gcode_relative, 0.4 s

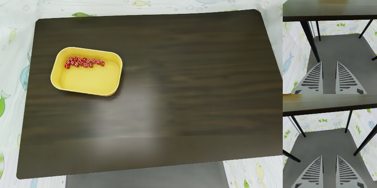R 453 -169 -75, 66 3 -75, 0 -100 -4, 42. L 448 213 -79, 65 -3 -76, -2 -100 3, 42. Base. Camera 687 -1 637, 29 -1 -96, 1 -100 2

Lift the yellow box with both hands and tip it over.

T1 G91 G1 X23.2 Y46.4 Z68.2 A1.6 B-6.9 C-0.9 S43.6
T2 G91 G1 X27.2 Y-2.7 Z70.1 A-1.7 B-7.4 C0.7 S43.6
